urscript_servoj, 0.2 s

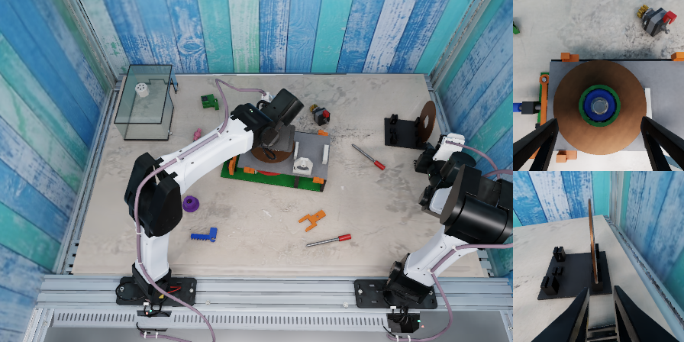R joints -27 99 27 53 -15 -3, 394 -458 91, 93 -19 -30, -21 -98 -4, 22. L joints -45 110 99 -52 -19 -31, 371 12 175, 54 -8 -83, -15 -99 0, 76. Camera -177 29 949, 49 2 -87, 2 -100 -2
servoj([-0.4790, 1.7272, 0.4785, 0.9307, -0.2637, -0.0481]) # right
rq_move(192) # right
servoj([-0.7939, 1.9142, 1.7310, -0.9003, -0.3397, -0.5398]) # left
rq_move(41) # left

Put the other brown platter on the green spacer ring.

servoj([-0.4701, 1.7707, 0.5152, 0.9797, -0.3236, -0.0873]) # right
rq_move(191) # right
servoj([-0.7949, 1.9208, 1.7290, -0.8967, -0.3383, -0.5384]) # left
rq_move(39) # left
